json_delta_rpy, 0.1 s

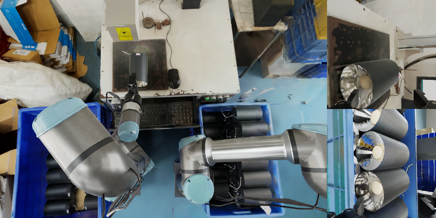R 197 -661 -86, -7 81 -58, -5 58 81, 88. L 464 125 135, 87 4 -49, 49 3 87, 87. Camera 148 -22 1004, 21 1 -98, 4 -100 0

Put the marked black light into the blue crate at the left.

{"left": {"position": {"x": 12.3, "y": -0.7, "z": -10.3}}}
